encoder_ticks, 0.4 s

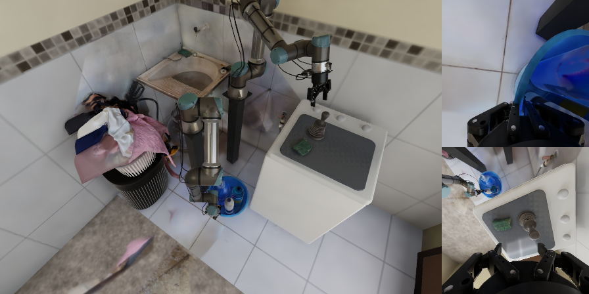R joints 251 -92 108 -129 -87 -5, -578 -188 282, -39 8 -92, -22 -98 0, 88. L joints 223 45 49 -167 -81 -66, -323 319 -803, 9 -33 -94, 29 -90 34, 9. Camera -784 774 1001, 42 -44 -79, -72 -69 0
4909,1005,3274,576,1053,1988,88,4585,2564,2605,150,1123,1297,9

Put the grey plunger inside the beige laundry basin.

4962,1004,3303,533,1049,1990,88,4585,2564,2605,150,1123,1297,0
